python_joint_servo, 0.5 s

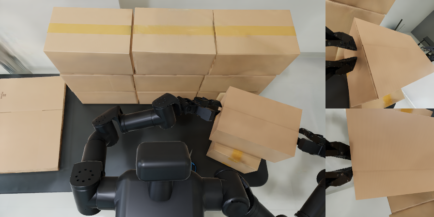R joints 40 -44 -65 -90 9 -26 75, 272 -651 363, 58 10 -81, 80 -28 53, 18. L joints -56 8 -74 -99 -3 34 -36, 403 -294 350, 15 -80 -58, -78 26 -57, 18. Camera -10 5 1444, 35 -2 -94, 0 -100 2
right.servo_j([0.695, -0.767, -1.135, -1.576, 0.157, -0.461, 1.312])
right.gripper.move(0.018)
left.servo_j([-0.983, 0.134, -1.299, -1.721, -0.044, 0.599, -0.635])
left.gripper.move(0.018)

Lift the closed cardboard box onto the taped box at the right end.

right.servo_j([0.681, -0.752, -1.140, -1.533, 0.144, -0.506, 1.281])
right.gripper.move(0.058)
left.servo_j([-0.982, 0.169, -1.293, -1.752, -0.032, 0.576, -0.636])
left.gripper.move(0.058)
